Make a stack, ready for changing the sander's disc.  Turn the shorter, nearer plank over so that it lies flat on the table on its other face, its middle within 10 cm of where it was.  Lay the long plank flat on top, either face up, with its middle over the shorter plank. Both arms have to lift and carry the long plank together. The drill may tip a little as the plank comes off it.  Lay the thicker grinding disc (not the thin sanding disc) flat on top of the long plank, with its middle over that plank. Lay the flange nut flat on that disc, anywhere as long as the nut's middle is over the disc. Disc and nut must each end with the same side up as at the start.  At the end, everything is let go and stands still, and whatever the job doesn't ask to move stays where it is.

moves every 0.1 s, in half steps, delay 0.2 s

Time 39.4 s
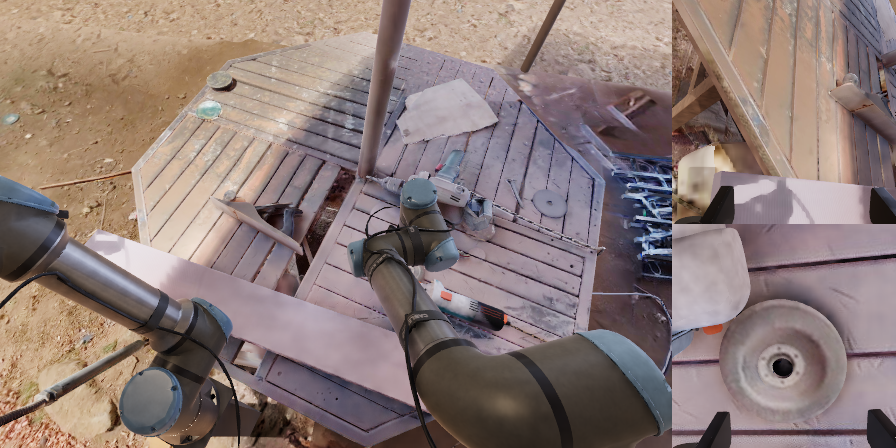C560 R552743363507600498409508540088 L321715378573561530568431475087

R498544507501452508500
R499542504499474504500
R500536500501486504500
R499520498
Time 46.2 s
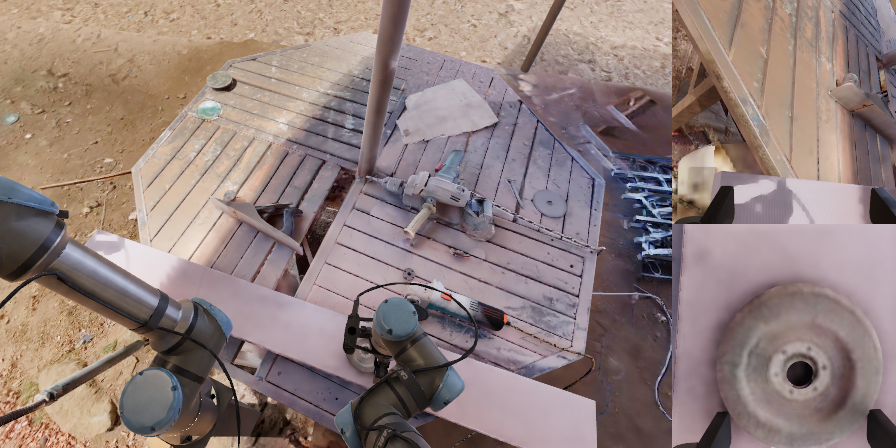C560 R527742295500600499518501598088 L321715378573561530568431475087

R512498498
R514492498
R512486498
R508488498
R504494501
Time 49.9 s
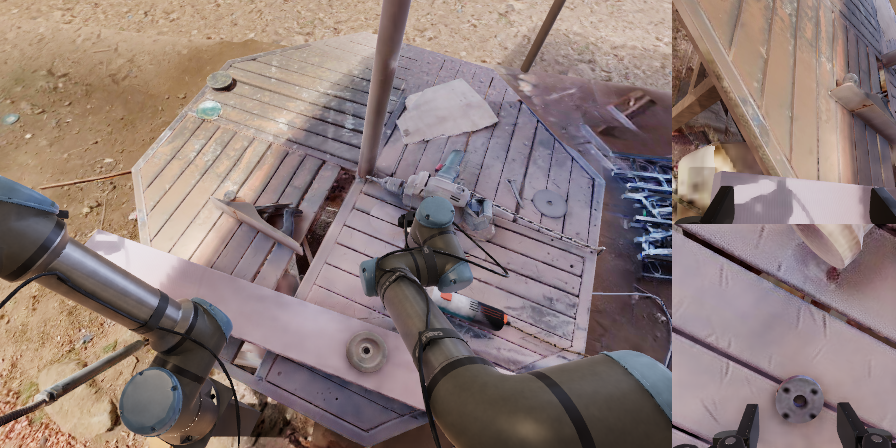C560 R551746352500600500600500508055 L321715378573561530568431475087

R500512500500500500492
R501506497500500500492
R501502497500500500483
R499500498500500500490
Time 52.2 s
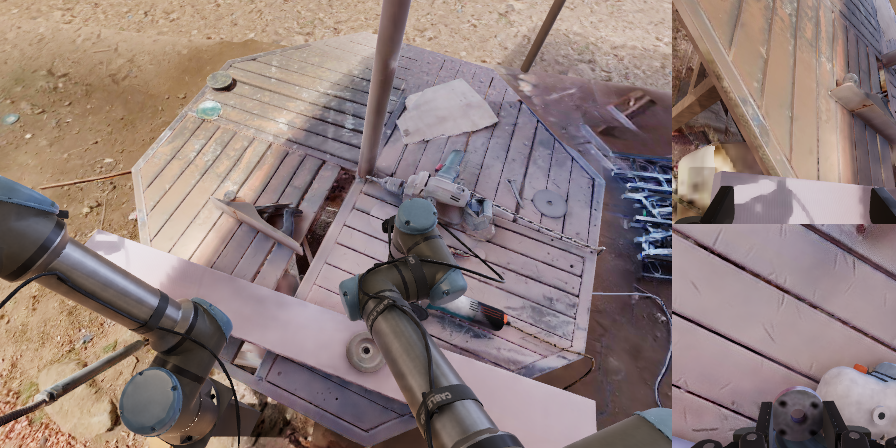C560 R539727336505600499600495508036 L321715378573561530568431475087

R438512381502500506490
R447524389
R452522398
R461524414501500502490
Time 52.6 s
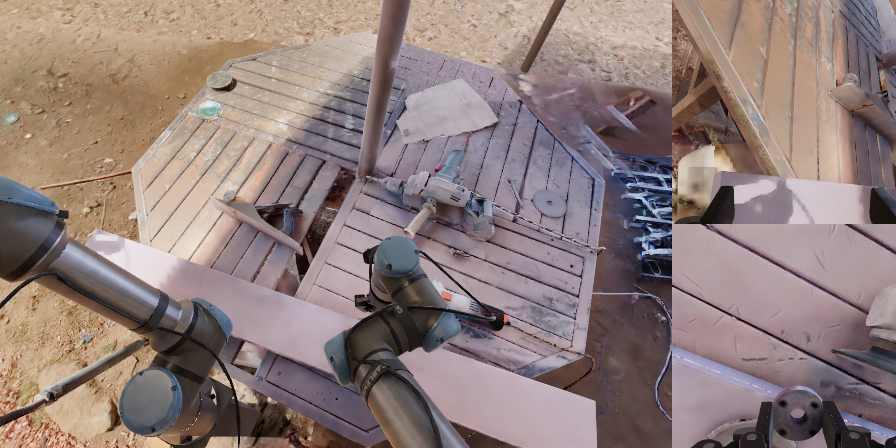C560 R527725315503600501600497508036 L321715378573561530568431475087

R467526425
R476534447499500504490
R484540463
R494538481
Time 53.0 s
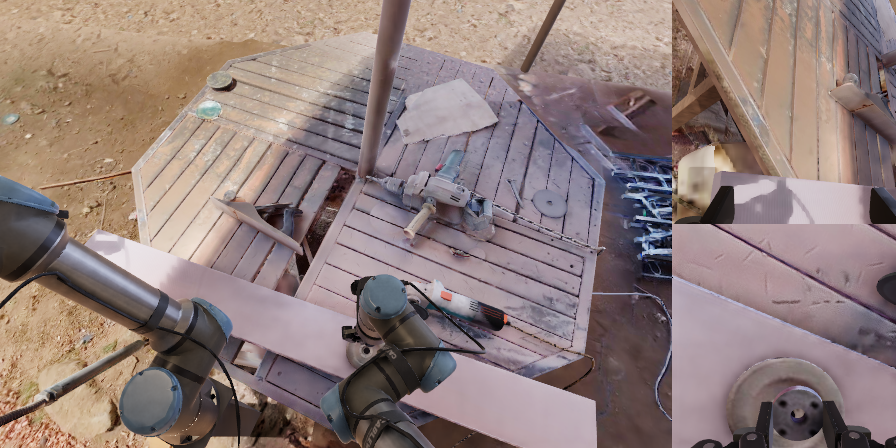C560 R520729300501600501600499508036 L321715378573561530568431475087

R499532490
R501518496
R499510498
hold
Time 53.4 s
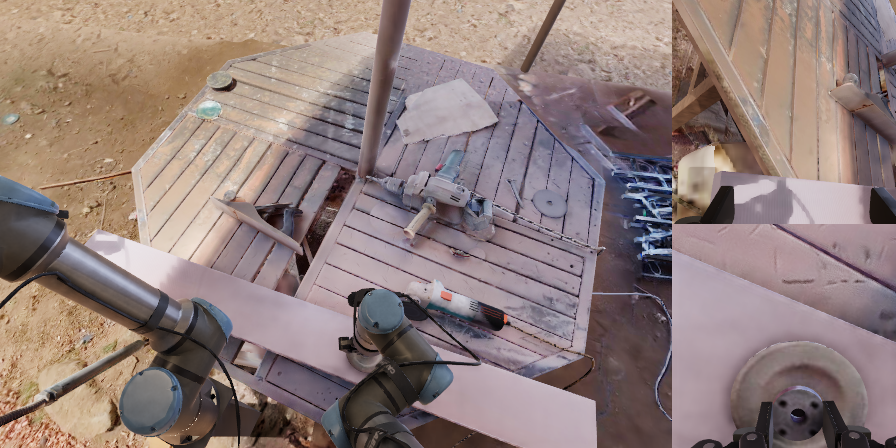C560 R518735297500600501600500508036 L321715378573561530568431475087

hold
hold
R500502500500500500514
R500502500500500500509
R500502500500500500519
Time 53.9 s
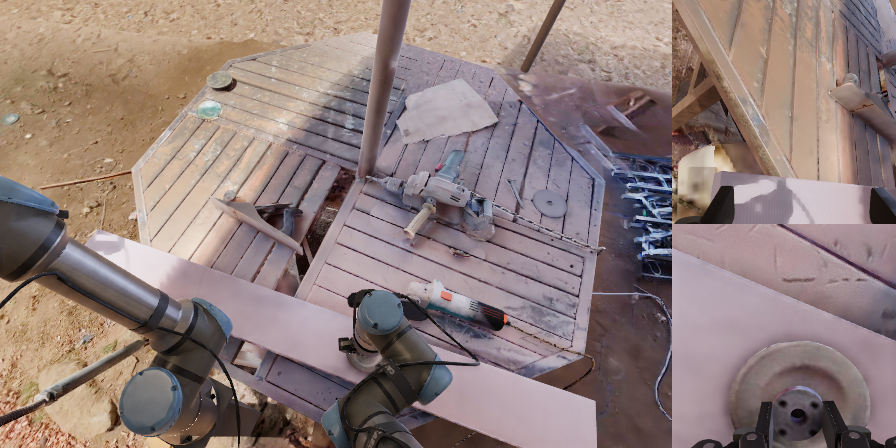C560 R518736296500600501600500508036 L321715378573561530568431475087

R501502497500500500512
R502484499500500500522
R500466500500500500515
R499436503500500500520
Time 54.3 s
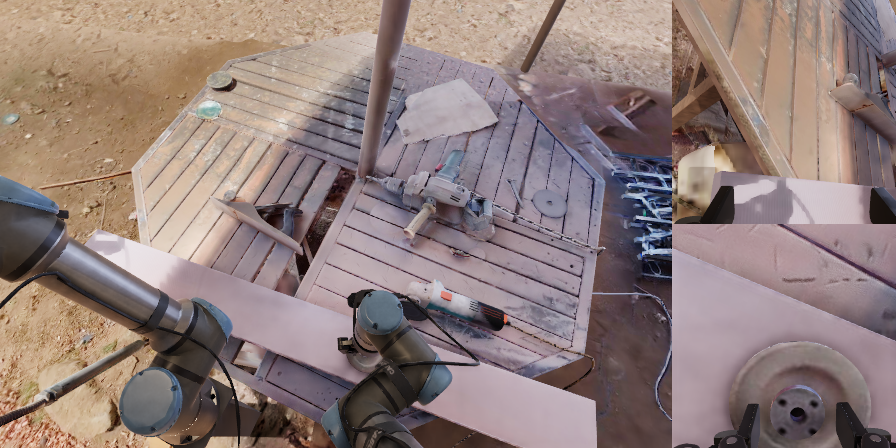C560 R518736296500600501600500508054 L321715378573561530568431475087

R498422501500500500508
R498412501500500500513
R500412500500500500508
R501422502500500500514
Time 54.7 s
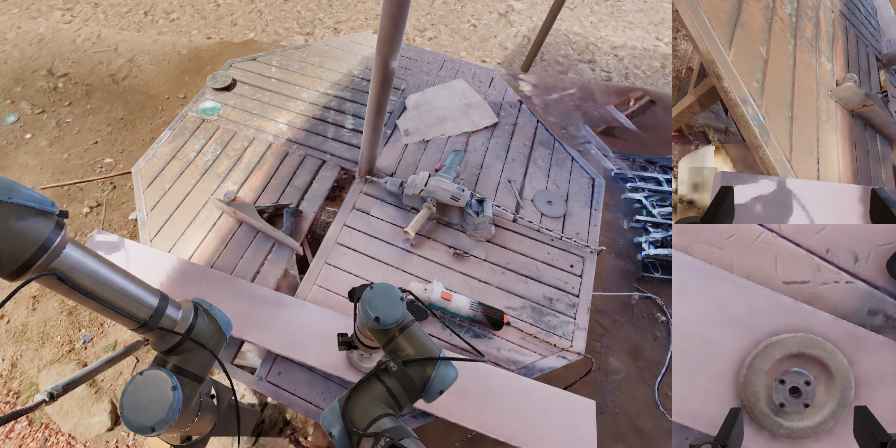C560 R518725296500600500600500508074 L321715378573561530568431475087

R501432502503500501507
R501462502503500501507
R500482500
hold
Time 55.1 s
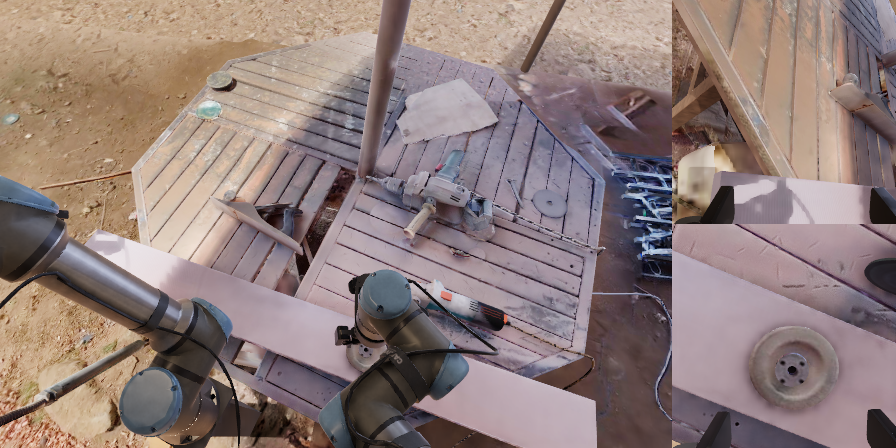C560 R518712296500600500600500508088 L321715378573561530568431475087

hold
hold
hold
hold
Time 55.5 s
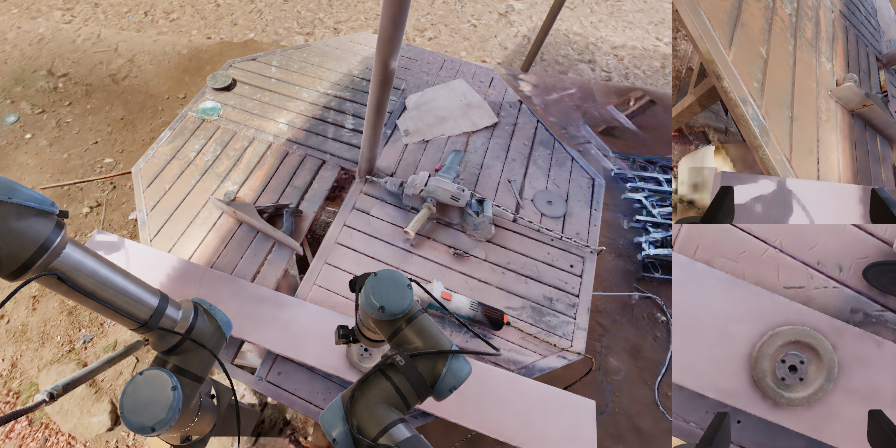C560 R518711296500600501600500508088 L321715378573561530568431475087

hold
hold
hold
hold
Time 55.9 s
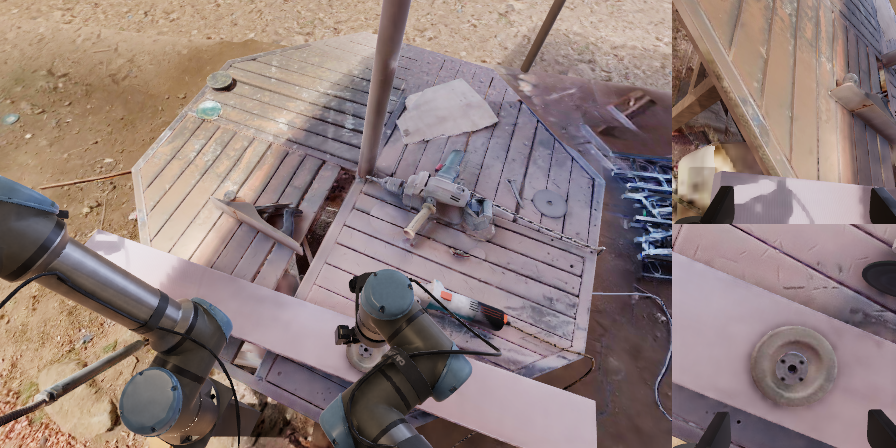C560 R518711296500600501600500508088 L321715378573561530568431475087

hold
hold
hold
hold
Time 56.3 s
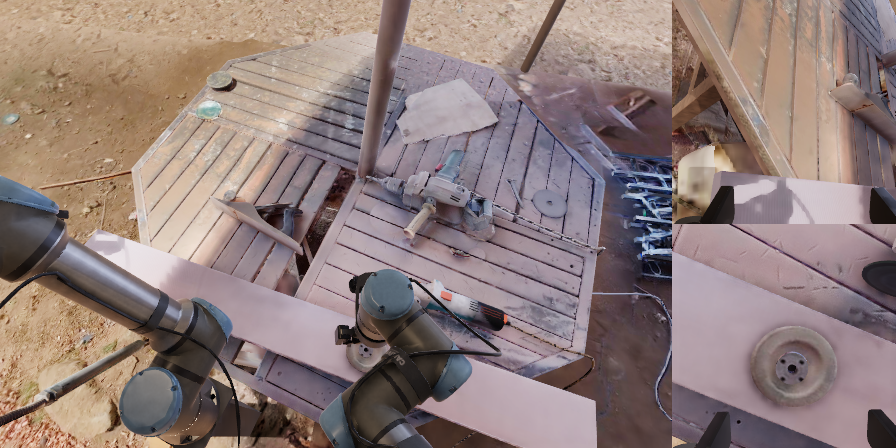C560 R518711296500600501600500508088 L321715378573561530568431475087

done
